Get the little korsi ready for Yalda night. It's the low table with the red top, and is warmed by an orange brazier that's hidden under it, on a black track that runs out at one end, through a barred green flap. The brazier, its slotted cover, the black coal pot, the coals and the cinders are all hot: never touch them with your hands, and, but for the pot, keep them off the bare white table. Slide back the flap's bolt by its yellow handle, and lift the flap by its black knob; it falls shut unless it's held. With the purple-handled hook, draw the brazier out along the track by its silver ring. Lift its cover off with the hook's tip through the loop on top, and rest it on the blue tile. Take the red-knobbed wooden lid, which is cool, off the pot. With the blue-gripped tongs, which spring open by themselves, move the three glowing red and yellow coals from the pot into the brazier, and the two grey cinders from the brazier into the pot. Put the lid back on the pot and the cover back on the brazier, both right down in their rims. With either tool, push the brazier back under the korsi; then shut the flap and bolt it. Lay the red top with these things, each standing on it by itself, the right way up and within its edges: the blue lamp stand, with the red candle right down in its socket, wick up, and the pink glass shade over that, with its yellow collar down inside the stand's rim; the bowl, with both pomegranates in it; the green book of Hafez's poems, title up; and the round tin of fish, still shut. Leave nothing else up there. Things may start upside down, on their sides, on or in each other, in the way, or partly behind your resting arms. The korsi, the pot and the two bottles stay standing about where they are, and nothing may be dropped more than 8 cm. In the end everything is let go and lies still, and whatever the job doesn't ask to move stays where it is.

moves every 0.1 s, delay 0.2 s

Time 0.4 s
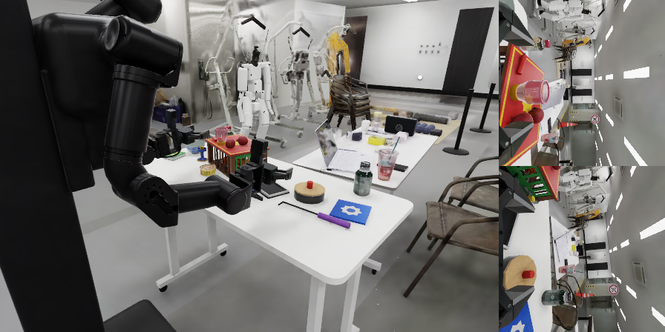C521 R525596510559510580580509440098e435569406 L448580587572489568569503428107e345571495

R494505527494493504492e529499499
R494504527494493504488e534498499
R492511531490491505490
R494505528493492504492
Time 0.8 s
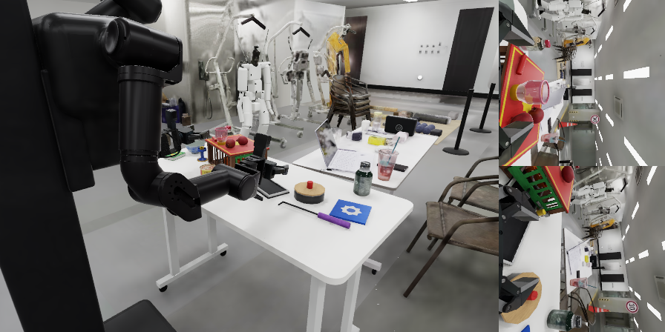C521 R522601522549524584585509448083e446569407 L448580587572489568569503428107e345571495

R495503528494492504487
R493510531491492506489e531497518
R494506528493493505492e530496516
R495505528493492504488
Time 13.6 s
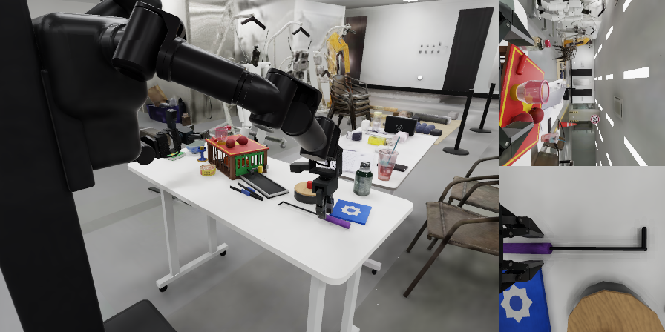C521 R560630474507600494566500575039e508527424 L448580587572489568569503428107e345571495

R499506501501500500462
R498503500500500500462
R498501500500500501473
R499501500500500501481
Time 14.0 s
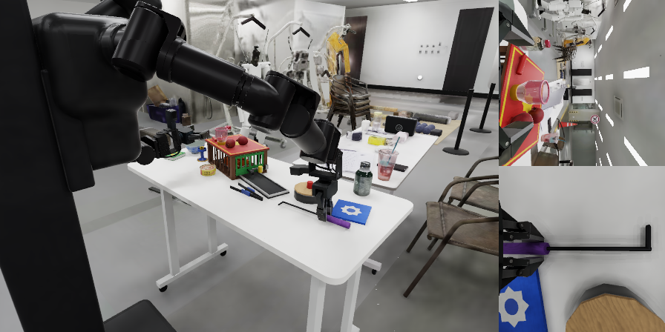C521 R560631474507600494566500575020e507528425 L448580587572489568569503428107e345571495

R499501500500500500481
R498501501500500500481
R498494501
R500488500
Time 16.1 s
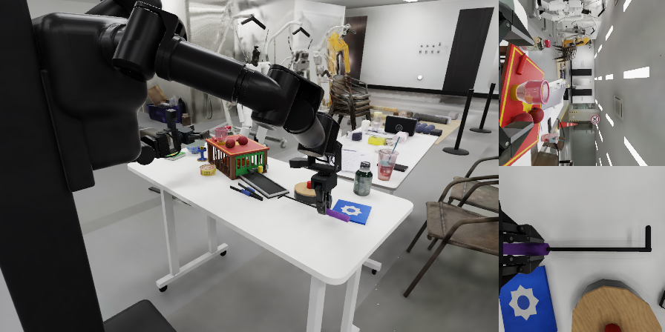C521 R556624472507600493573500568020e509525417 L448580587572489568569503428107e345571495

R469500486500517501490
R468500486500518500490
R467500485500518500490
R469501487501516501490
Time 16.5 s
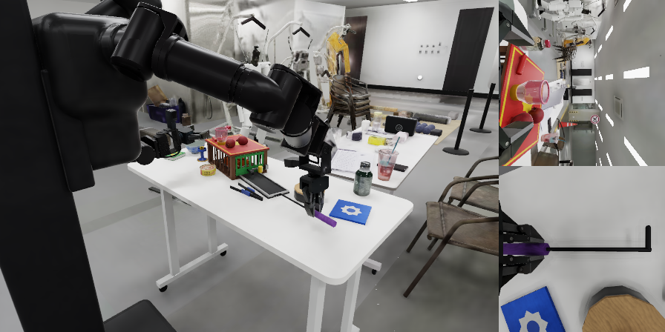C521 R544624467505600492589500546020e508525410 L448580587572489568569503428107e345571495

R474502488501514501490
R482502491500510500490
R486506494500507500490
R489509495500506500490
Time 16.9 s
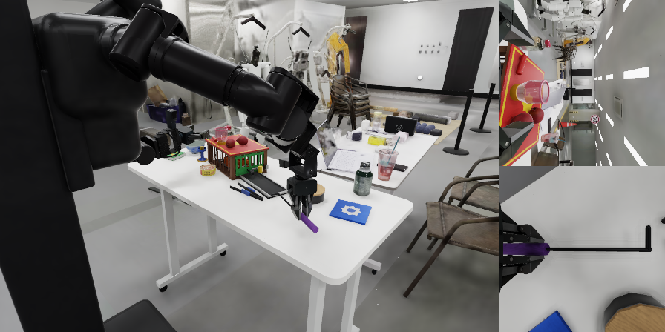C521 R536624463503600492595500531020e506526406 L448580587572489568569503428107e345571495

R489510495499505501490
R492506498
R496506500
R498508500500501499490
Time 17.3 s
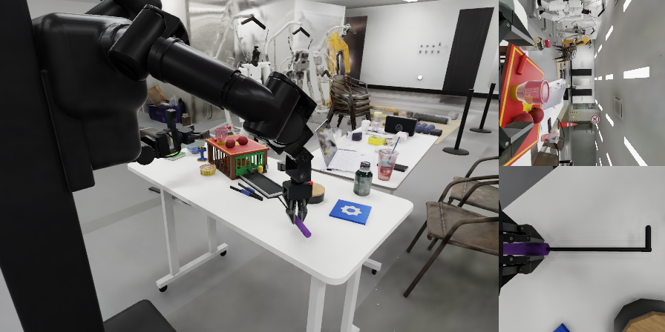C521 R533626461502600491597501524020e505528405 L448580587572489568569503428107e345571495

R497509500
R497509499
R498507500
R498506500
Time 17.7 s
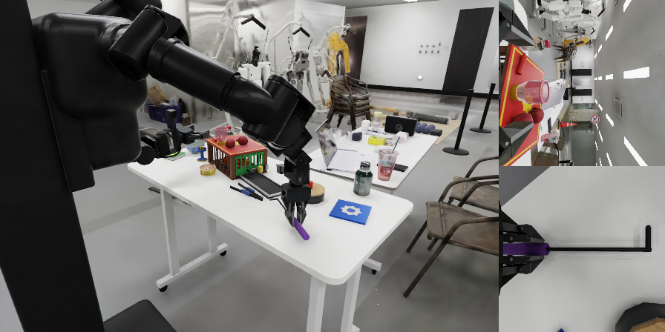C521 R533629461503600491597500523020e504529405 L448580587572489568569503428107e345571495

R498505501
R499504500500500501525
R499502500500500501525
R498502500500500500521
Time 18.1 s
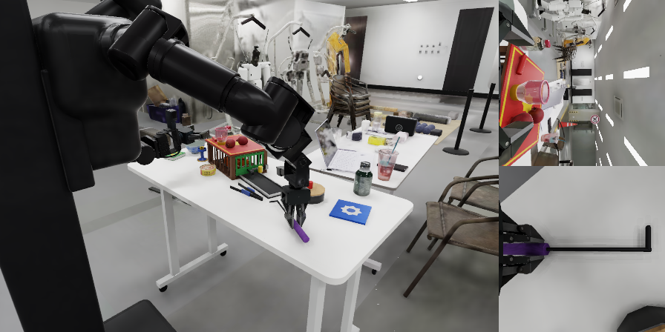C521 R533630461502600491597500523022e504530406 L448580587572489568569503428107e345571495

R498501500500500500506
R498501500
hold
hold
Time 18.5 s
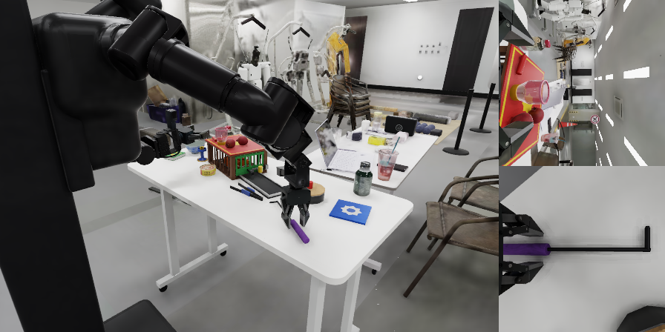C521 R533630461502600491597500523043e504530406 L448580587572489568569503428107e345571495

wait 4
R500498500501500500500
R500495499
R503492496506500501500
R504491493510500502500
R507491485513501503500
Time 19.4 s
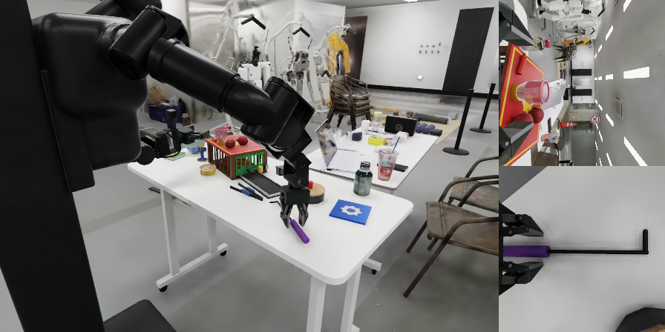C521 R531629462500600496597501524043e504528402 L448580587572489568569503428107e345571495

R506492483516501504500
R509493479517501504500
R508495478518501504500
R509496476518501504500
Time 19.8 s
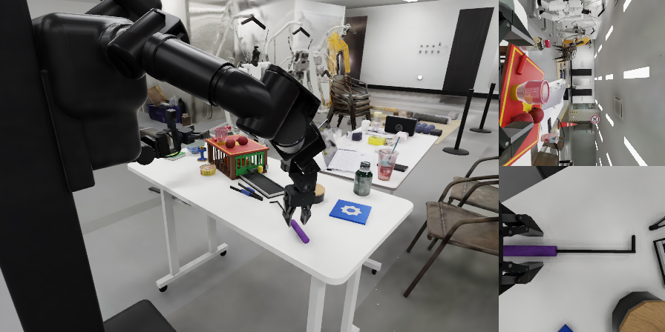C521 R533625457494597523597501524043e501521388 L448580587572489568569503428107e345571495

R508497474517501504500
R508497475517501504500
R507498475517501504500
R504501481509501503500
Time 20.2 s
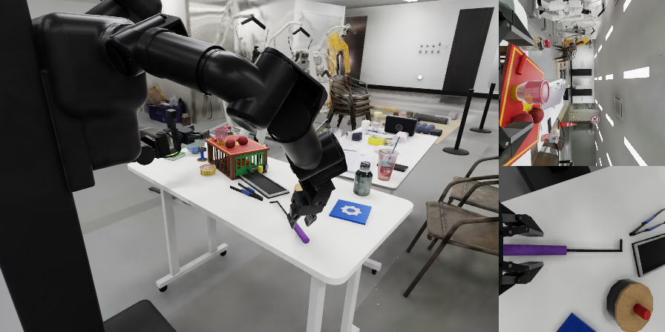C521 R535623451488586550597499524043e498516380 L448580587572489568569503428107e345571495

R503502483507500503500
R503496490512500503500
R504500485510501503500
R501503490505500502500
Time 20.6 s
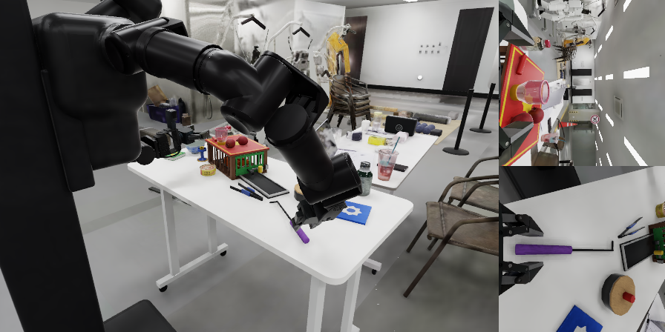C521 R537621446485577563597500523043e496518379 L448580587572489568569503428107e345571495

R501501493505500501500
R501498494507500502500
R502500491507500502500
R502500494506500501500
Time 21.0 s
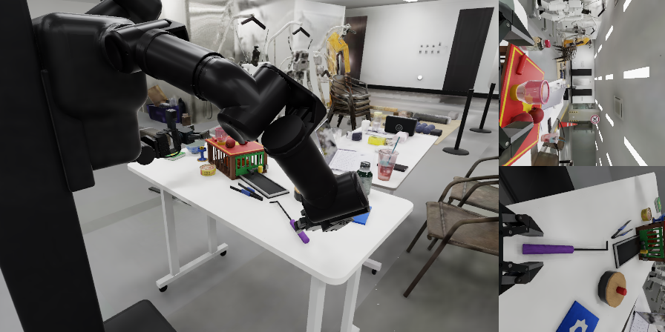C521 R537621443483571568597500524043e495522380 L448580587572489568569503428107e345571495

R502500495505500501500
R502499495505500501500
R502500496
R501501498
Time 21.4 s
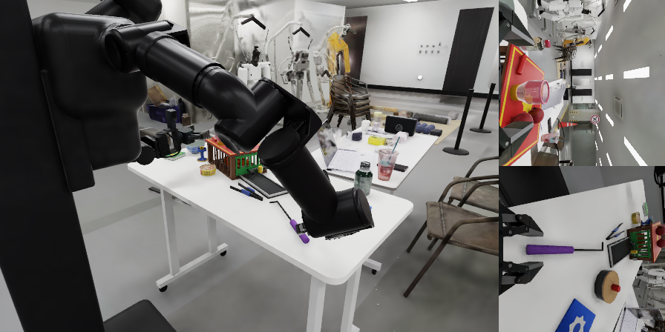C521 R537621441482565574597500524043e494527381 L448580587572489568569503428107e345571495

hold
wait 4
R499502504
R498505507
R497511514
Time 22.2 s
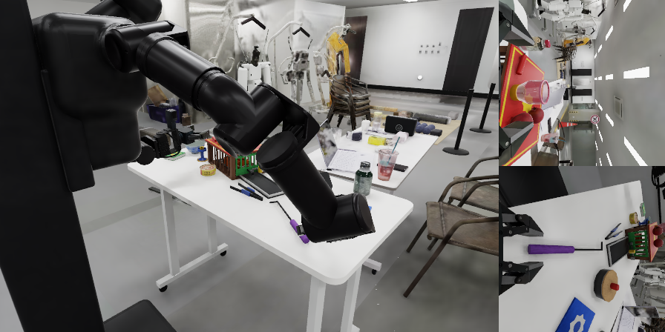C521 R537621441482564574597500524043e493529382 L448580587572489568569503428107e345571495

R496515518
R496515518
R497513516
R498509512
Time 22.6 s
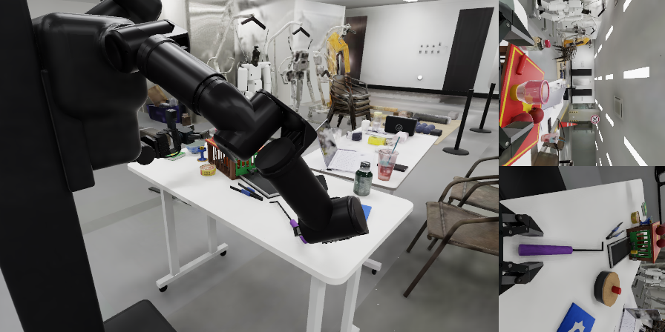C521 R536626447482564575597500524043e493532385 L448580587572489568569503428107e345571495

R499506508
R500503503500500500460
R500502501499500500460
R500501500499500500469
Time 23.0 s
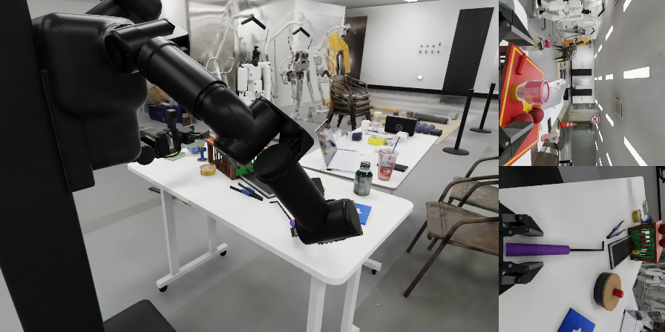C521 R535629450482564575597500524032e493535387 L448580587572489568569503428107e345571495

R500500500500500500481
R501500499500500500481
R500500499500500500481
R500497501
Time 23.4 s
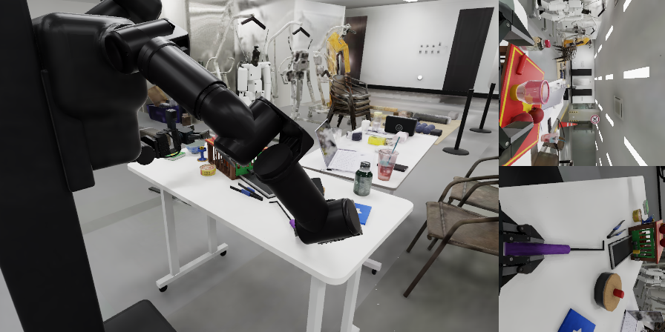C521 R535629450482564574597500524020e493535388 L448580587572489568569503428107e345571495

R500493501
R501486499
R501481498
R501484498
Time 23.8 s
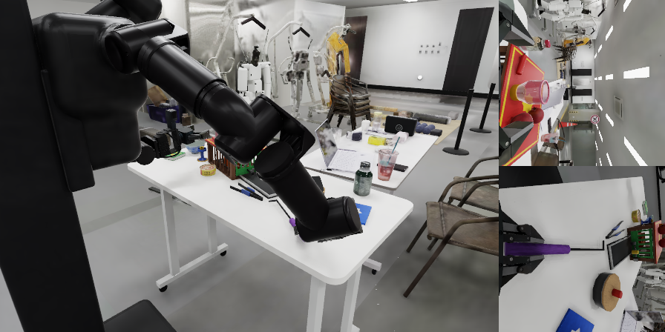C521 R535626451482564575597500524020e494533386 L448580587572489568569503428107e345571495

R501489499
R500495499
R501498499
hold
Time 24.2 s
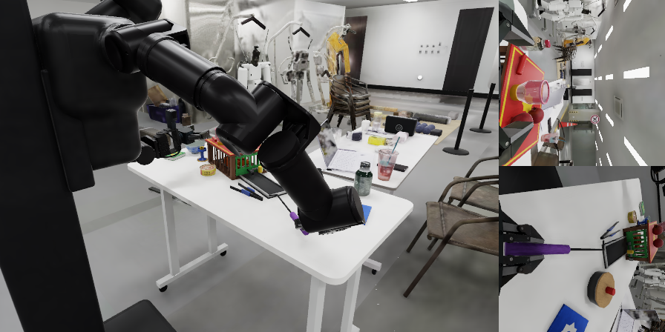C521 R535622450482564574597500524020e495528383 L448580587572489568569503428107e345571495

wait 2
R502498504 L498500496498500499500
R503496510500499499490 L495499492497499497500
R505491522500496497490 L490499482493498494495e481495495
R507488530500495496490 L486498475490498491495e474492493
